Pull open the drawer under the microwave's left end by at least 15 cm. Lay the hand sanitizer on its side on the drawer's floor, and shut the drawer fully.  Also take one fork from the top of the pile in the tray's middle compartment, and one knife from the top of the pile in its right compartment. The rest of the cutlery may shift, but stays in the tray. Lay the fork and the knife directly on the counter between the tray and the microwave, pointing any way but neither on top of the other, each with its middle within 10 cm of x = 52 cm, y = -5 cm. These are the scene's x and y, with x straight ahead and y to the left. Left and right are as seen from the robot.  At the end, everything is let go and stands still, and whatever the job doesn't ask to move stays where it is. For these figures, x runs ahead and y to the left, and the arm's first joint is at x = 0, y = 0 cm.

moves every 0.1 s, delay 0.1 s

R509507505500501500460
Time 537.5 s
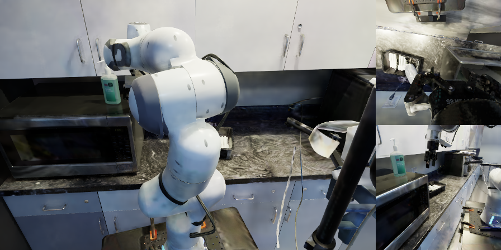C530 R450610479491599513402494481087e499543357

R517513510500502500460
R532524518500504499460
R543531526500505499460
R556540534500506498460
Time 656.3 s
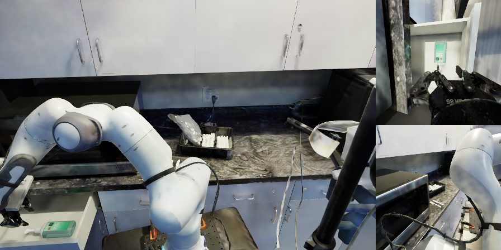C530 R338700405518594529510528404051e431580390

R512508429537496514460
R508512436537496515462e492510421
R505528456533497513472e485529429
R500543471530498511481
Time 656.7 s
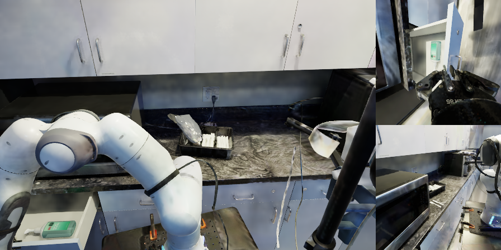C530 R343705377502576565510565424010e428580367

R494558492523499509490
R489566507519500507500
R484556522514501506500
R481543530511501505500
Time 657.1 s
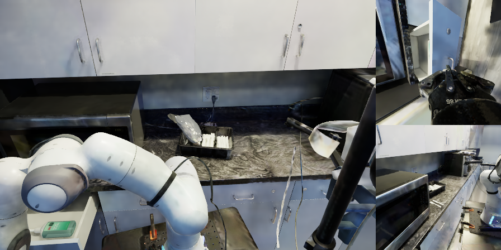C530 R346720374496564577508577437000e424589355

R481524530507501504500
R481510526505501504500
R482502520503500504500
R484500517501500503500
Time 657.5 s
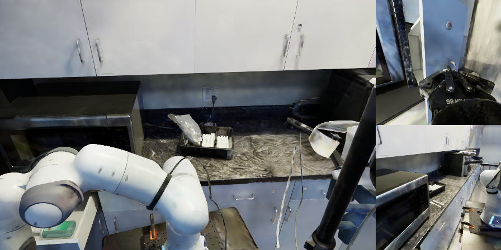C530 R345728383496558581506582442000e420599355

R486501513
R488502510
R489501509
R489501509
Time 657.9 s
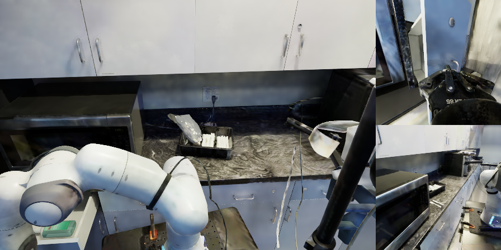C530 R343728385496558581506581442000e420599356

R489501508
R489501508
R490500508
R492501507
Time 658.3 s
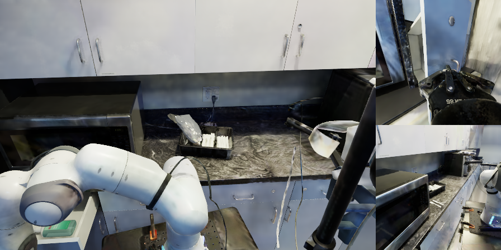C530 R343728386496558581505581442000e420599356

R494501504
R496502501
R498502499
R499502498
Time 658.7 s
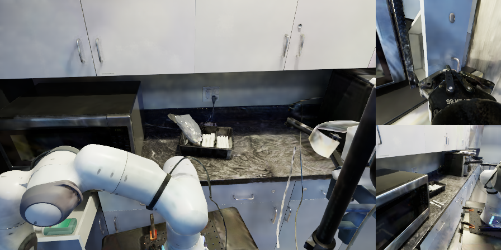C530 R341728388495557582504582443000e420599356

R500501497
R501501497
R501501497
R501500497
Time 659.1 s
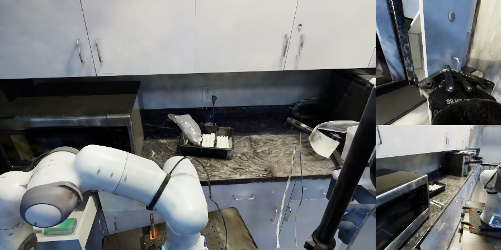C530 R340729388495557582504582443000e419600356

R501500497
R501499497
R501499498
R501499498
R501499498
R501499498
R501499498
R501499499
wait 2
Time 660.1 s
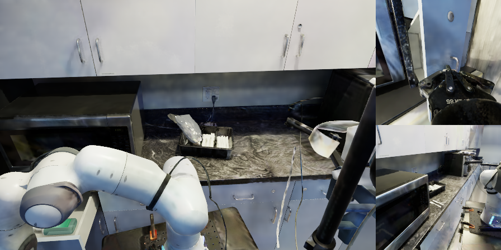C530 R340729388494557582504582443000e419600356

hold
R501499505
R501499510
R500499519
R500500527
R499500538
R498500549
R497500562
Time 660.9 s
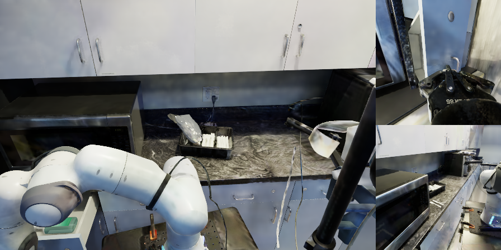C530 R340729392495557582503582443000e419600358

R496501571
R496500577
R497500578
R497500576
